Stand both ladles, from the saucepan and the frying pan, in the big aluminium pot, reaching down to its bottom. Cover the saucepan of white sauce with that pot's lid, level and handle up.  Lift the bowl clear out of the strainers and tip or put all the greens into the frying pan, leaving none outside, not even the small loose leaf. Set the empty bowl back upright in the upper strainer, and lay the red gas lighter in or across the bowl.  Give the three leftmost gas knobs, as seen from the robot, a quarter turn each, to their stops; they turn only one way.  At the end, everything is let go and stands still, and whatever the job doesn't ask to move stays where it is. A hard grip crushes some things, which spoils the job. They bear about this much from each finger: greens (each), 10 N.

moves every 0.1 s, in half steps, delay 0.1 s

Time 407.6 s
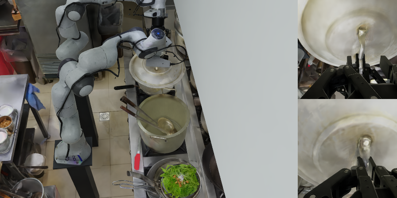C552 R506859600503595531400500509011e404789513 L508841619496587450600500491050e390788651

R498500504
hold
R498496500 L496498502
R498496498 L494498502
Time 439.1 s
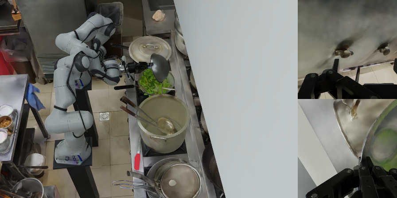C552 R502906644598483504514588544005e383833575 L436999712573544447471450418088e411879720

hold
hold
hold
hold
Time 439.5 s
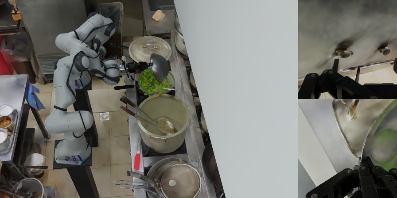C552 R502906645598483504513589544005e383833575 L436999712573544447471450418088e411879720

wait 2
R512492502504504506495
R524486505505506514495
R554468512513512531495
R582452513516520547495
R604444510522526561495
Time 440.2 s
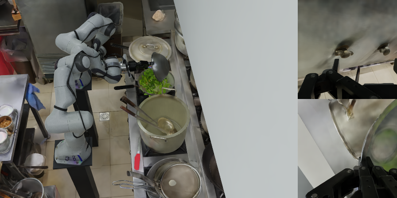C552 R506904646600492501506587548005e388830573 L436999712573544447471450418088e411879720

R612440508525526567495
R606452502529522569495 Le488496508
R598468496531518569495 Le486496509
R587488487533514569495
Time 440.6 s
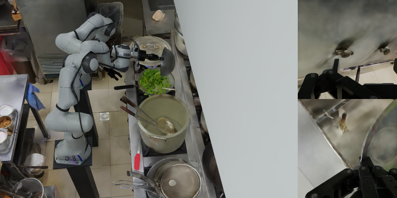C552 R523895645596526491485578561005e401821566 L437999712573545448472450418088e410879720

R579502483535512567495 L500496502
R569514475539508566495 L496494504
R563518469541506564495 L496494502
R556524458546502562495 L500494502
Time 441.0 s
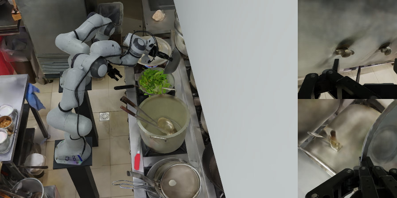C552 R536894639581558494466556576005e415817556 L436999712573544448472450418088e409879720

R548524450548500560495 L502494502
R536524439552500558495 L504496502
R523526429552500556495 L504498502
R505520418554500554495 Le490494508
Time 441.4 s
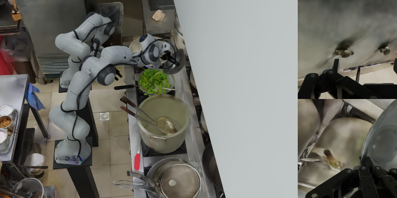C552 R546898629561578510456524586005e426813544 L437999712573544448471450418088e408878721

R493512414556498554495 Le488494508
R474492401558502552495
R462472390558504550495
R447452370554512544495
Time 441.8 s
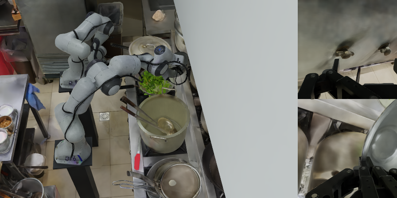C552 R547899614539586533456486589005e432808526 L437999713573544448471450418088e407878722

R434440355550518540495
R424442343541528534495
R417448337533532531495
R417460333523538527495
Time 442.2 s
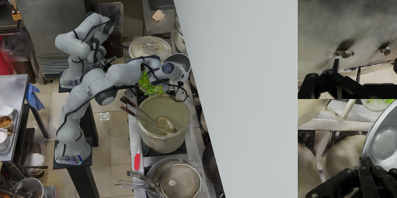C552 R542890587530582550476456587005e424797509 L437999713573544448471450418088e407878722

R419468331517542525495
R429478329513546521495 Le490496506
R437484329511548518495 Le490496506
R445492330509550518495
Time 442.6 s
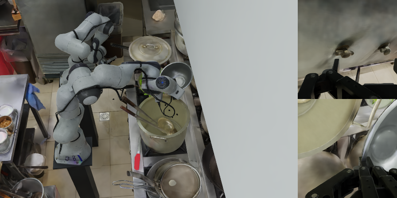C552 R534888559534582546502451587005e409790505 L437999712572544447471450418088e407878722

R453496328507552516495 L500498502
R459500330507554516495
R465504332509556516495
R467510337509556516495
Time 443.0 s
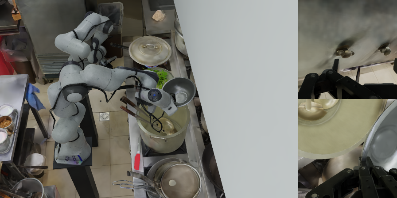C552 R530890533539585537525452584005e400787505 L437999713573544448472450418088e406877723

R470514339509556516495
R474522339507556514495
R478528339505554514495
R481536337503552514495
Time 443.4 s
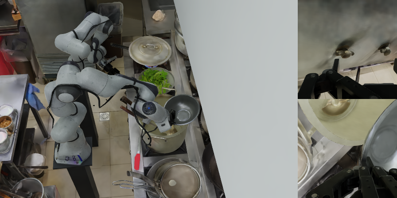C552 R526894506541587527552453572005e397786504 L437999712573544447471450418088e405877723

R483540335501552514495 Le490496506
R487550337502548512495 Le488496506
R490560339504546512495
R492576346506542512495 L500496502
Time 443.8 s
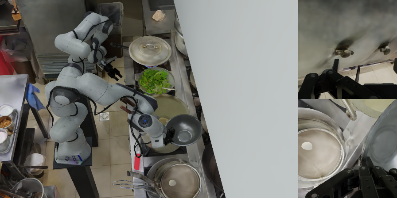C552 R521902476541590514573459554005e400787498 L437999712573544447471450418088e405877723

R494590346508540512495
R494604356510534512495
R496614362512530510495
R499630382514520509495
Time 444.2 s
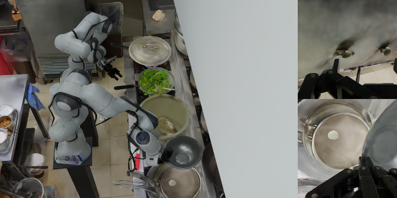C552 R514917453536593509584463539005e408790489 L437999713573544448471450418088e404877724

R500642400516512507495
R512644438514506503495 L518498497
R525642469510504498495 L536498493
R534626491508502496495 L544502494
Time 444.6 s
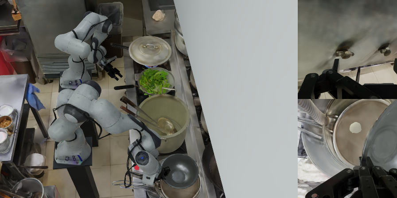C552 R510937442532594511588466534005e419798478 L439999712573543447471450418088e404877723

R538610508506500494495 L546508494e512500494
R538592512506500492495 L532516491e508508494
R534578507506500492495 L520522493
R530566503506502492495 L510526492
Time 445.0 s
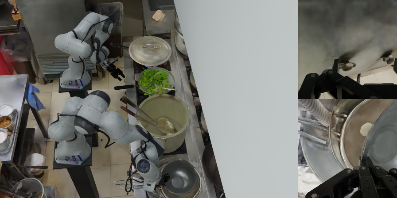C552 R512951443532594511587466535005e426805471 L444999710573544447471450419088e405876723

R528556501506502494495 L502530492
R528546503506502494495 L500536488
R528536505506502494495 L503542484
R528526507506502492495 L503546478
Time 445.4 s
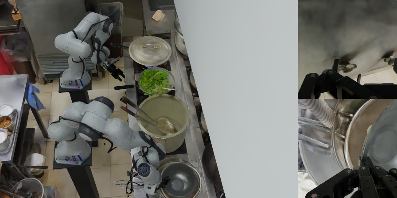C552 R512958442532594511587466535005e430810466 L444999710572544447471450418089e405877723

R526518507506502492495 L503548474
R524512507506502494495 L505546472
R522508505506502494495 L507544472
R522506507506502494495 L509540472
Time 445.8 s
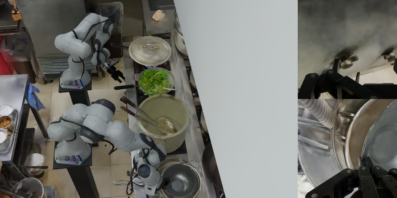C552 R513960442532594512587466535005e431811465 L444999708572545447472449419089e405878723

R520504507506502494495 L511540466e494540496
R520506507506502494495 L511544464e494544494
R520506507506502494495 L512546462
R518506507504502496495 L512540462
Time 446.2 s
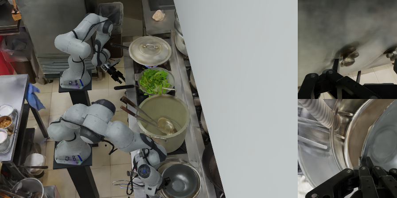C552 R514960443534593513587464534005e431812464 L444999707572546448474449418089e405880723

R514506505 L511534464
R508504502 L511530466
L511526468
L511526468
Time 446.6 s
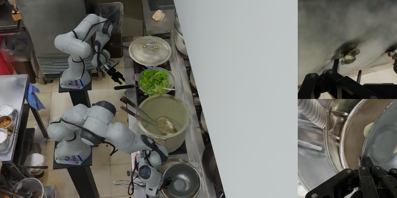C552 R516960443535593513587463533005e431813463 L444999707572546448474449418089e404881723

R496500502 L511526468
R496500502 L511526468
R496500502 L511524470
R496500502 L513520471
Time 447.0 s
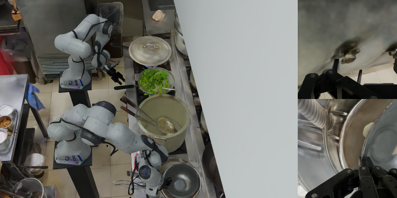C552 R516960443535593513587463533005e432813463 L444999706572546449473450418089e404882723

R496500502 L513514475
R496500502 L511508476
R496500502 L509504480
R496500502 L509500480
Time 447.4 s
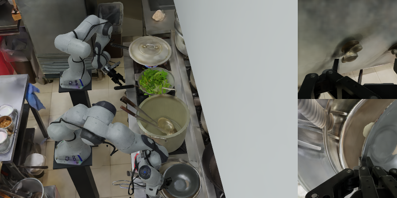C552 R516960443535593513587463533005e432813463 L444999705573546449473450418089e404884722

R496500502 L507498482
R496500502 L505496484
R496500502 L505496486
R496500502 L505496486
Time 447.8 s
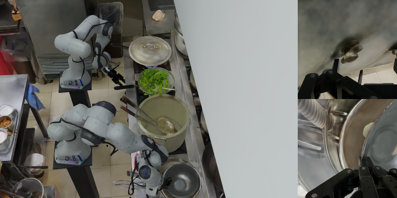C552 R516960443535593513587463533005e432813463 L445999705573545449473450418089e404885722

R496500502 L503496486
R496500502 L503494486
R496500502 L503494486
R496500502 L503494486
R496500502 L503494486
R496500502 L503494486
R496500502 L503494486
R496498502 L503494486
R496498502500500500540 L503494486
R496500502500500500540 L503494486
R498498500500500500540 L503494486
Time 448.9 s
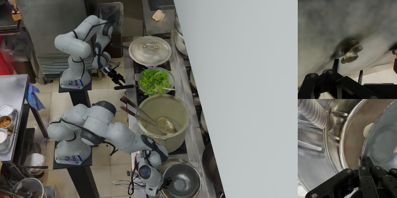C552 R515961443534593514587463533016e431813463 L445999705573545449473450418089e404885722

R502496496500500498529 L503494486
R508494494500500498517 L503494486
R508492494500500498505 L503494486
R508494494 L503494486
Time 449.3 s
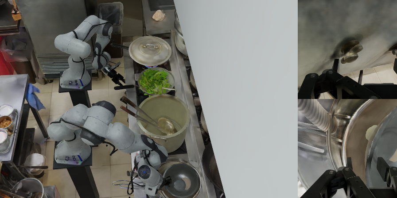C552 R514961444534593513587463533046e431813463 L445999705573545449473450418089e404885722

R508494496 L503494486
R506498496 L503494486
R506500498 L503494486
R504502498 L503494486
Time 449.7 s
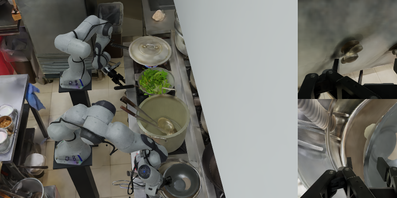C552 R515960443534593513587463534046e431812464 L445999705573545449473450418089e404885722

R504502500 L503494486
L503494486
R496488498 L502496488
R490474496 L502496488
R476438493502496500500 L500498490
R460402490500492500500 L500498492
R454408496496478500500 L498500496
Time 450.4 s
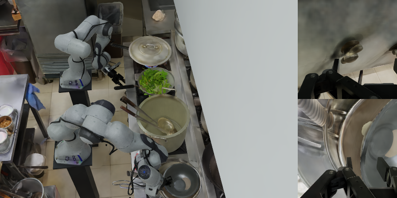C552 R515955441536592514586461533046e428809465 L445999704573545448473450418089e404885722

R448428506490462500500 L496502500
R449460518488450502500 L494506506
R453488522486446501500 L490508510
R461502524486444501500 L483510515
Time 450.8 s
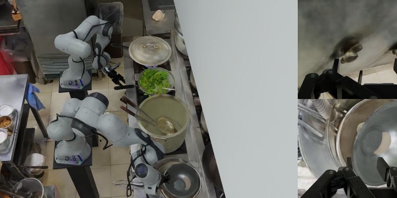C552 R511945442535592517577461551046e423803469 L445999704573545448472450418089e404886722

R467506523486444501500 L479510521
R469504523488444500500 L471510527
R469502523488444500500 L465510533e472510509
R469500525488444498500 L461510534e468508511
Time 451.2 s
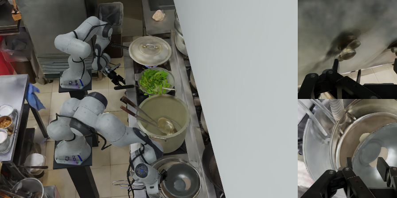C552 R509946444532593520559464572046e421802469 L444999702573543446471449419089e403888722

R467500527486444497500 L461508534
R465500529486444497500 L461508528
R465500531486444497500 L461508518
R463500535488442498500 L468504501
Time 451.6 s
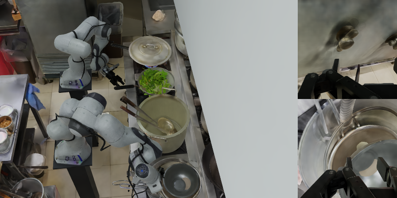C552 R507947448530593523536467587046e420802468 L440999702573543446470449419089e401889722

R461500536488442496500 L475500487
R458502538488444496500 L481496475
R456502542490444494500 L487494471
R454496546490444496500 L489494472504494504500
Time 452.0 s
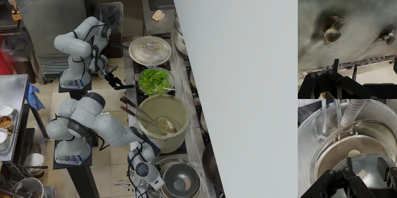C552 R504948454527593527505471595046e418801468 L439999694573541444468448421089e401890722

R452488548488442496500 L489494474506494506500e492478510
R450480548486444497500 L491494478506492506500
R446476548484444499500 L493492480506492506500
R442486550482444501500 L493490484506490506500
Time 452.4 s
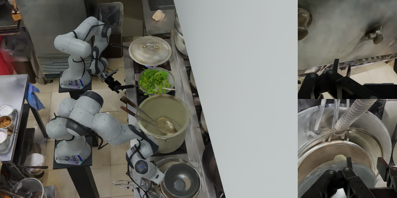C552 R501946460523593529478476595046e417799470 L439999684572540443467448421089e401890722

R438498552480444499500 L493490486508490506500
R434512553480444499500 L493490486508490508500
R434522555480444497500 L493488484508490508500
R436530553480444495500 L492482488508492508500
